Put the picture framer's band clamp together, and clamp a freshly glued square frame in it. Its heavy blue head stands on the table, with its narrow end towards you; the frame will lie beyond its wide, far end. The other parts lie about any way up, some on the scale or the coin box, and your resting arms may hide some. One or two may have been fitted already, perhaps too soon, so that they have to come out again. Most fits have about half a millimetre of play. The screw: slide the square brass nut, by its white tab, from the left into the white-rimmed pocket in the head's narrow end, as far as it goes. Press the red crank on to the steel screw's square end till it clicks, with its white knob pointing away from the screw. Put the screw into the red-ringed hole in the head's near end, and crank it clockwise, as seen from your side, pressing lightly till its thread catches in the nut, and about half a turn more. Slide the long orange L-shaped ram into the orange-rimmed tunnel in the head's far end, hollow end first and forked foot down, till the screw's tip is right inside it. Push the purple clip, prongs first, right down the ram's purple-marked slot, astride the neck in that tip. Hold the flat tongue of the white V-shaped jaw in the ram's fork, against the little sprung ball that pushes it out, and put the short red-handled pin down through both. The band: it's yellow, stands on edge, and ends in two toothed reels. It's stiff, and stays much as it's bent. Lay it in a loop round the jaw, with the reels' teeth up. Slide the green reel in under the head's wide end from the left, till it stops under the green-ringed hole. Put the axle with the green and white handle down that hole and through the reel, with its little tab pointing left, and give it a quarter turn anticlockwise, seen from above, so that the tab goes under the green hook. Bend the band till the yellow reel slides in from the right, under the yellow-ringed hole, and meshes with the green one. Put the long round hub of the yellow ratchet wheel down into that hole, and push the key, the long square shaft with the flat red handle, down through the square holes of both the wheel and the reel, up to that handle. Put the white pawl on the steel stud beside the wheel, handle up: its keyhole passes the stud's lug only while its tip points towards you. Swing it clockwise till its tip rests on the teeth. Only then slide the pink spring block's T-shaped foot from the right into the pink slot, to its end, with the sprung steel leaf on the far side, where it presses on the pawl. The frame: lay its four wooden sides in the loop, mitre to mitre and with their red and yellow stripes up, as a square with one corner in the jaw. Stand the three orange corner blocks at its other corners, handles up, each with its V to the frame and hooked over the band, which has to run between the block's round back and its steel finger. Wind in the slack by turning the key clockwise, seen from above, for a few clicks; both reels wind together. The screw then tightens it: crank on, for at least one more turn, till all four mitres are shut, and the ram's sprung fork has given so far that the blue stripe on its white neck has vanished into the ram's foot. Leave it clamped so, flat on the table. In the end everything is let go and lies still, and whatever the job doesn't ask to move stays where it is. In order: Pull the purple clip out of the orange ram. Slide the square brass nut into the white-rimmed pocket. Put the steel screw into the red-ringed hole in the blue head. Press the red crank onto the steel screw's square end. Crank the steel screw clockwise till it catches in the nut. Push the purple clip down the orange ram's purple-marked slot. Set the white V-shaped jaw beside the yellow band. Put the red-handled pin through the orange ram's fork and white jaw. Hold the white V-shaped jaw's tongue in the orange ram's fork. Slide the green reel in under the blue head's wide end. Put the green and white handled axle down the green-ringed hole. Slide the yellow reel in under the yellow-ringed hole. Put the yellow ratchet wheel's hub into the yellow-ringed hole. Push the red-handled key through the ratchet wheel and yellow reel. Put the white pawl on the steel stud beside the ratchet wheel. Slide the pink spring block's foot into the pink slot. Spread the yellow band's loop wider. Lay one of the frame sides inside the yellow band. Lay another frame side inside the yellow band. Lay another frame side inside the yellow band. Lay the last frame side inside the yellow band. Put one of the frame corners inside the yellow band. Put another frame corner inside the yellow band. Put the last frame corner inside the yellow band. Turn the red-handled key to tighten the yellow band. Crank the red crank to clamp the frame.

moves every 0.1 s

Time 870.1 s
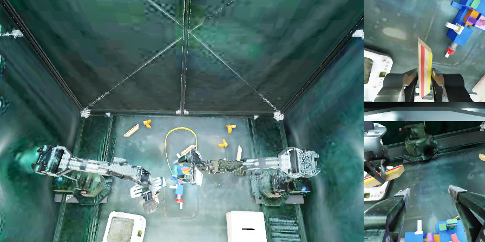C564 R497756315404529502506514599051 L477766288522595476594486530017

R521516529502507502500 L517496530500494500490
R524518535502509503500 L519497539501493501490
R518514529501508502500 L514496529501494500490
R520517526501508500500 L513498528500495500490
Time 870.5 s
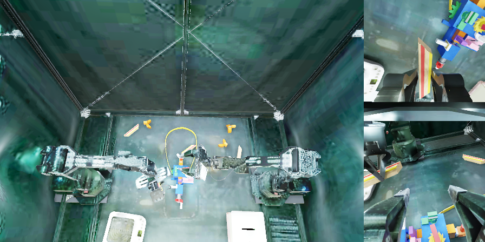C564 R503759324404525510513512598051 L481767298521595478593488536017

R523521525502508499500 L513500531500495500490
R528526531503510499500 L516501540500493501490
R521521525501508499500 L512498530500494500490
R523523522501508498500 L511499529500494500490
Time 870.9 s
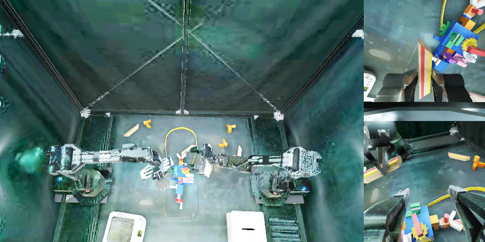C564 R510763331404523518520508598051 L484769309519596480590491542017

R526529522501508496500 L512501531500494500490
R530534525502509495500 L513503540500493501490
R523529520501507495500 L510499530500494500490
R525531517500507494500 L509501529499494500490
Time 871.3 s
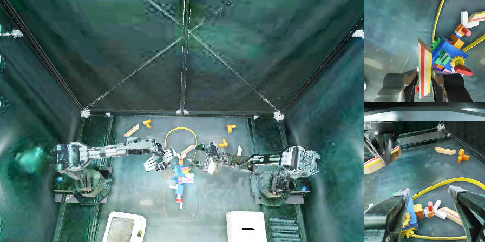C564 R516768337406524525527505596051 L486771320518597481588493548017

R529535516500508493500 L511503531499494500490
R533539518501509492500 L512506539499493500490
R526531515500507494500 L509503530500495500490
R523527512500506494500 L508504529500495500490
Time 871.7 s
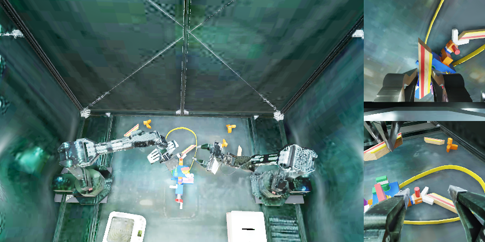C564 R524776341409528532534502594051 L488776331517597481584496554017

R524528510500506493500 L509507531500495500490
R527531510500506492500 L510510538500493500490
R522526509499505494500 L508505529500494499490
R516519506499504495500 L509507527500495499490
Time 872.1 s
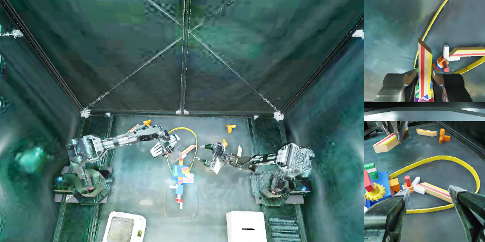C564 R529781343412531536537500593051 L490781340515597481581499559017

R511514504499503496500 L512510529499495499490
R509513502499502496500 L513515534499494500490
R509513502499502496500 L509509527500495499490
R509513502499502496500 L510511523501496498490
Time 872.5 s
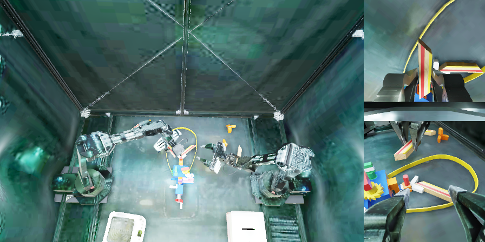C564 R529781344412531537538500592051 L492787349514597480577502563017

R509513502499502496500 L513513519501497498490
R509513502499502496500 L514514519500497498490
R509513501499501497500 L512510518500497498490
R508513501499501497500 L510504514501497498490
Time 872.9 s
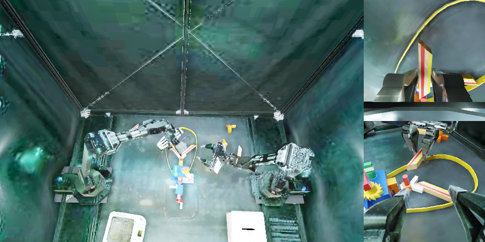C564 R529781344412531537538499592051 L495796354514597480576503565017

R508512501498502497500 L508502510501498498490
R509513502498502496500 L507501507501499497490
R509513502498502496500 L506502507501499497490
R509512502499502497500 L506501507501499497490
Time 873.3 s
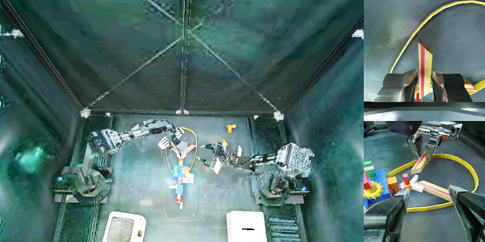C564 R529782344412531537538499592051 L496799356514597480575503566017

R508511502499502497500 L505500506
R508511502499502497500 L504499505
R509512502498502497500 L504500505
R508512502498502497500 L504499505
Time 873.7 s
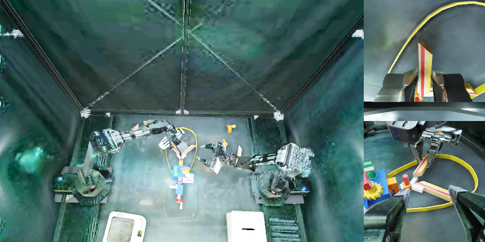C564 R529782344412531537538499592051 L497802356515597480575503566017

R508512502499502497500 L504496504
R508512502498502496500 L503494504
R508512502499502496500 L503493503
R508511502499502497500 L503492503
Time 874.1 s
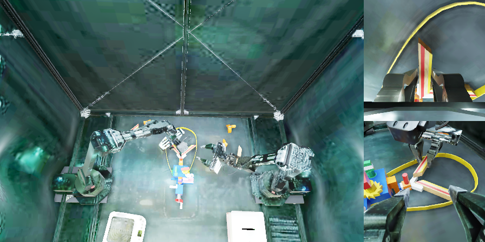C564 R530782344413532537539499592051 L497802356515597480575503566017

R508510502 L503492503
R508510501 L503492503
R507511501499501497500 L503492503
R508511501499501497500 L502493503
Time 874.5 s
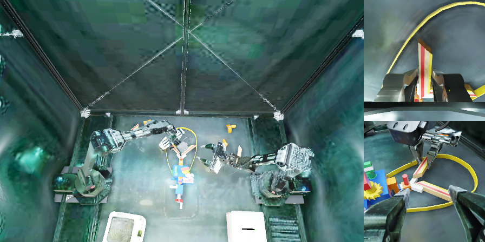C564 R530782344412531537539499592051 L497802356515597480575502566017

R508512502499501497500 L502493503
R508511502499501497500 L502493503
R509512502498502497500 L502493503
R508512502498502497500 L502493503
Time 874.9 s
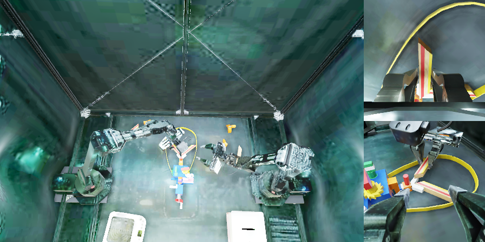C564 R529782344412531536538499593051 L497802356515597480575502566017

R508512502498502497500 L502493503
R508512502498502497500 L503493502
R509512502498502496500 L503493502
R509512502498502496500 L502493502
R508511502498502497500 L502493502
R508510502499502498500 L502493502
